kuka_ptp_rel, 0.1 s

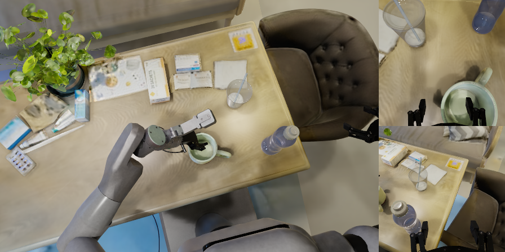R joints -52 30 76 -127 33 45 67, 260 -429 309, 75 32 -58, 39 -92 1, 70. L joints -35 31 50 -104 -6 54 -54, 372 -22 106, 9 -61 -79, -99 -16 1, 69. Camera 187 62 1028, 23 -6 -97, -26 -96 0

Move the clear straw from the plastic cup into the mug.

L: PTP_REL {A1 -0.10, A2 0.07, A3 -0.07, A4 -0.21, A5 -0.04, A6 0.13, A7 -0.04}
L: GRIP(69.6)
